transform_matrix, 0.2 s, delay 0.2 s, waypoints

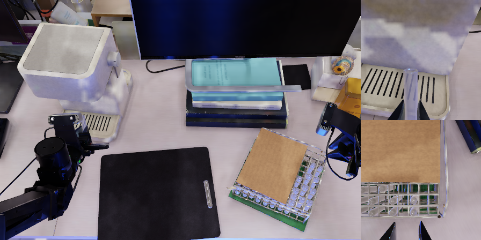R 378 -306 161, 17 41 -90, 91 -42 -2, 19. L 468 288 104, 93 -3 -37, 0 -100 8, 10. Camera 3 -1 866, 54 4 -84, 2 -100 -4
right matrix: 0.386 0.907 0.170 0.378 0.810 -0.421 0.408 -0.306 0.442 -0.020 -0.897 0.161; gripper: 0.019
left matrix: 0.375 -0.003 0.927 0.468 0.077 -0.996 -0.034 0.288 0.924 0.084 -0.373 0.104; gripper: 0.010

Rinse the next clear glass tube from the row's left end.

right matrix: 0.392 0.904 0.171 0.379 0.807 -0.427 0.408 -0.306 0.442 -0.022 -0.897 0.160; gripper: 0.018
left matrix: 0.167 -0.047 0.985 0.497 0.048 -0.997 -0.055 0.304 0.985 0.056 -0.164 0.119; gripper: 0.004
